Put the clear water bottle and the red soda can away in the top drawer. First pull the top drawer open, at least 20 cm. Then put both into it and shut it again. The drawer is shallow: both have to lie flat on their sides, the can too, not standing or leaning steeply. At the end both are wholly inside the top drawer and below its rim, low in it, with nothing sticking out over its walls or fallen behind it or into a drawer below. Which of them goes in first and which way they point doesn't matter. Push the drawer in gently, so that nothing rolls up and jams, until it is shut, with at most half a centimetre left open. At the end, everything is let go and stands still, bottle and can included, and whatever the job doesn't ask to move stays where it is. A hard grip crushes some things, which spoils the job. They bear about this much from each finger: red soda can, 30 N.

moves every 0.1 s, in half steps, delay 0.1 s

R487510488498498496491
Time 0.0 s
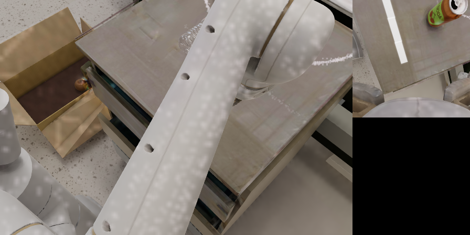C559 R531626337510593534414526456165e456592257

R472522477497496492491
R447536455491492483476
R428550440488488478480
R417554431487488475469
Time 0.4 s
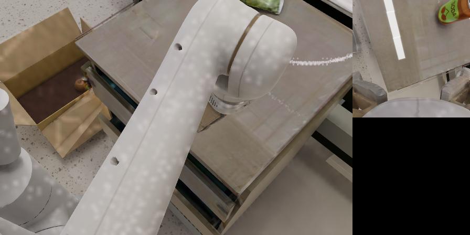C559 R524633332516594531419530450143e445592252

R416556426487488475479
R416560429487488475470
R416566435489488474479
R425582451492490474475
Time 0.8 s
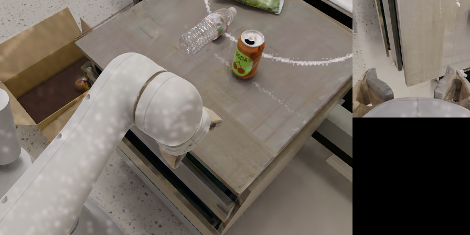C559 R507647319529592525430539439103e417593243

R436594464495492476485
R454606488499492480487
R469612504503494481494
R481618521506496484500
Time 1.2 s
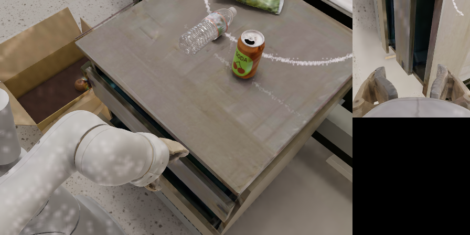C559 R497668314542587527441549435080e397597239

R492616530508496488500
R499614534507496490500
R505612534505498491500
R517592532
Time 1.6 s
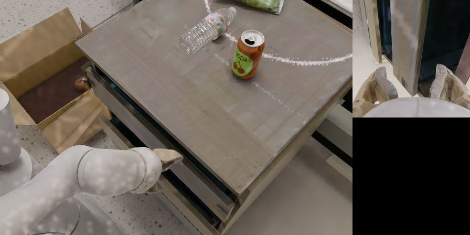C559 R496690322551579534448560439079e399596243

R524574530
R531558531
R534550534
R531540531
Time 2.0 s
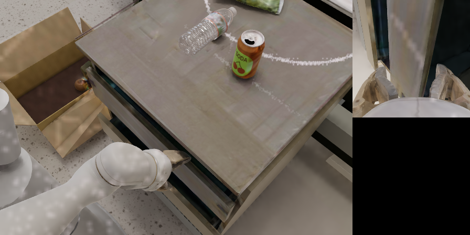C559 R503703328552579534449560439079e417591251

R527536530
R519526520501498501483
R514520515501498501483
R506510505500500500491
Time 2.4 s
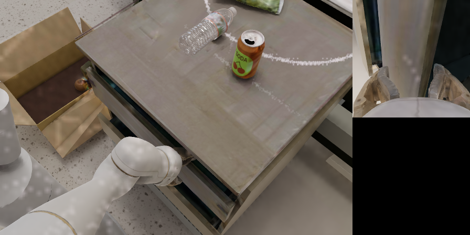C559 R508709333551579534449560438067e433590254

R500504503
hold
hold
hold
R488498492497500506488
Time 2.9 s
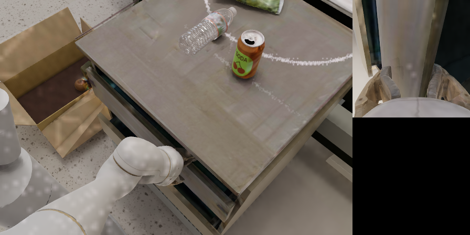C559 R508710333551579534449560438063e434590254

R478496483496500510488
R455496460494502519486
R440496441490504523492
R431496430487506526488
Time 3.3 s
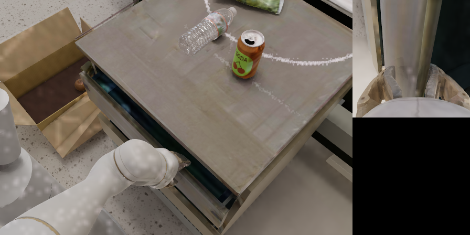C559 R501710328542585531443551436048e427590252

R428494424487506529492
R427494423487506529490
R428494424487504529493
R427494423487502529491
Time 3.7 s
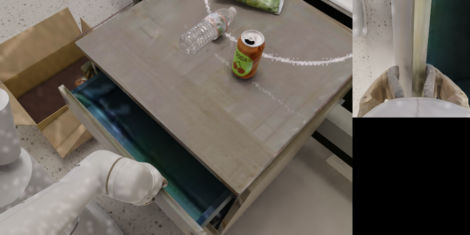C559 R485709314523595522433531432036e412591248

R427494420486504528493
R435496428486502525493
R444498439488502522500
R460498458494502516482
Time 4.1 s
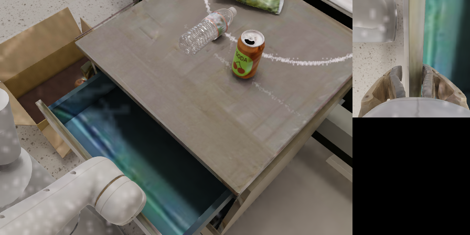C559 R470708300503599512429511430027e402593246

R471498469495502512484
R485500481497502506491
R497500492499500501493
R500500497500500500493
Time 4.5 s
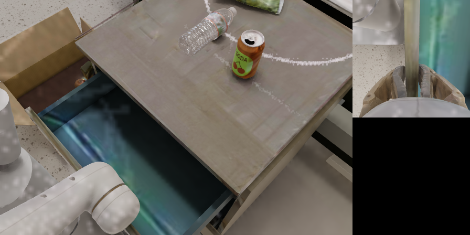C559 R465707295496599509429504430017e399593246

R500500497500500500493
R500500497
R500500497
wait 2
R500482497501502501533
R500464497501502501533
R507426507506502503524
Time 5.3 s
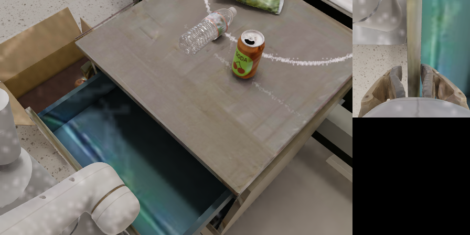C559 R465705294495599509428503430037e398594245

R512398514510504504507
R530386527517506508515
R540386536522508512514
R548390543523508516517
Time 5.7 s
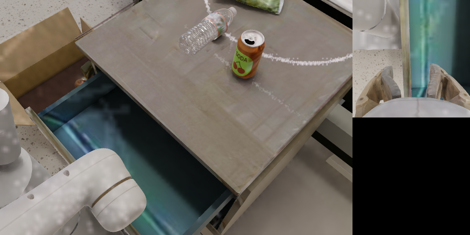C559 R468685297490598517426505433061e396594243

R549394547525508517510
R558402555526508518514
R567410560526508518510
R576426568526508518512
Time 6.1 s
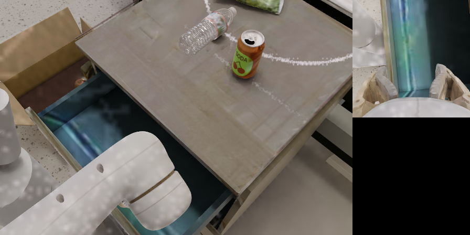C559 R479663307480592535422507438080e410592243

R584440574526508518507
R589458578525508520509
R592470580525508520506
R595482583525508520507
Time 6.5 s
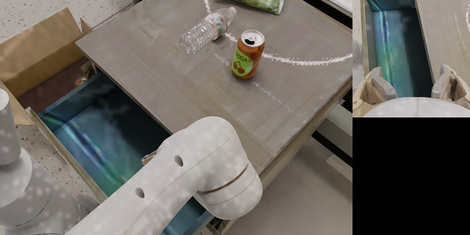C559 R496650322472580553417508444093e432591246

R596490584524508519500
R598498586524506519506
R598500586524506519500
R598502586522508517505
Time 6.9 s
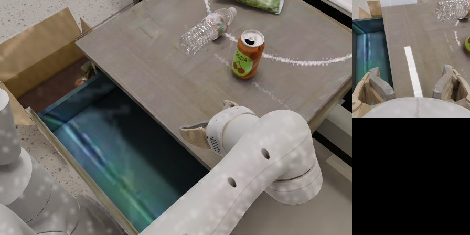C559 R515647339466565568414506450100e455594253

R596502584522508517500
R596500584524506519506
R599502584522506520500
R590504579519506517505
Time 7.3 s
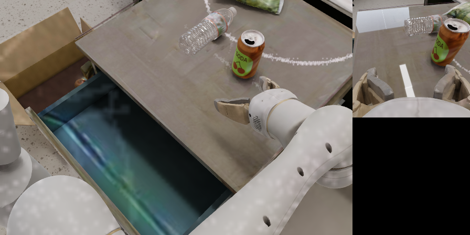C559 R535646356463549579411504455107e477602262

R583504572519506515500
R561504552515506511500
R543506536509504508500
R521500519504502504500
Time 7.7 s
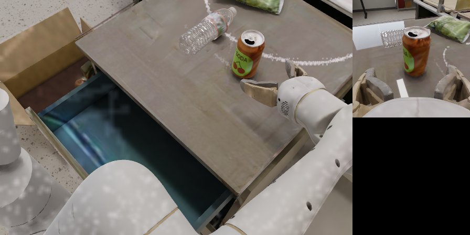C559 R550646368462536585409501459110e492610270

R506500508
R502498504
R502496504
R500496503
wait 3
R494502516
R487504529
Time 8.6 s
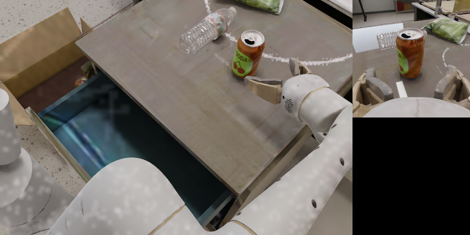C559 R551646370462534586408500460110e494611271

R472508558
R463510577
R460508577500496500494
R465506563500498500494
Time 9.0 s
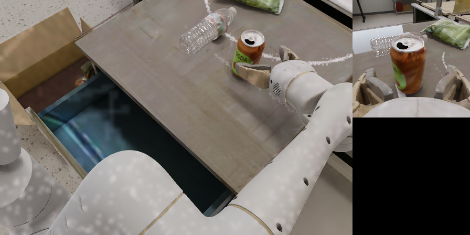C559 R546647382462534586408500460109e494611275

R477504541500500500488
R484502523500498500488
R495502509500498500488
R497502503500500500488
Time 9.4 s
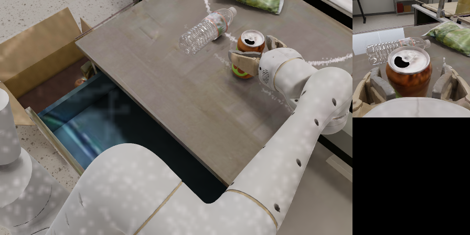C559 R542648390462533586409500459094e494610277

R500502500500500500488
R499502499499500499488
R500502497499500499488
R500502497500500500488
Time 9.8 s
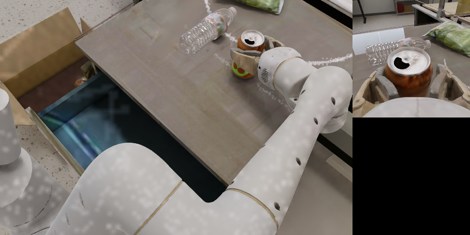C559 R542648390462533586409500459076e495610278

R500502500500500500488
R500502500500500500488
R500502500499500501494
R500502500499500501494
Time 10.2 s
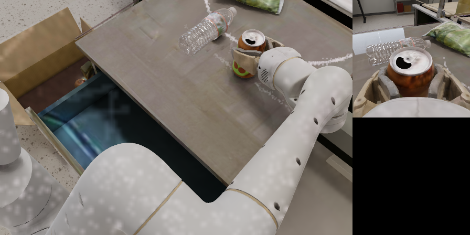C559 R542648390462533586409500459070e494610278

R500484500500500500494
R500466500500500500504
R500442500
R500432500
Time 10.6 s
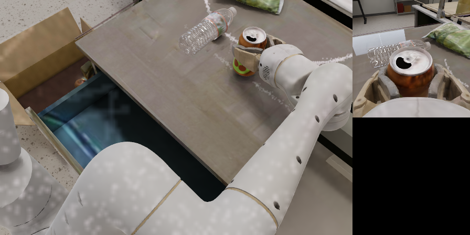C559 R542644390461533586409499459070e494609278

R501454501
R501482501
hold
hold
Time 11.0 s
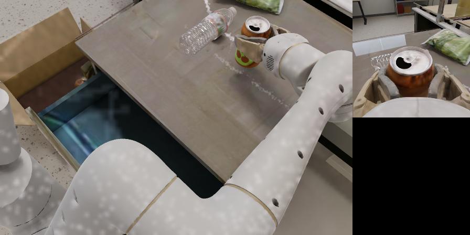C559 R542637390462533586409499459070e492608278

hold
R485498481494498495500
R470500462488498492500
R448496432481496485500
R432496409474494482500
R424490399473496479500
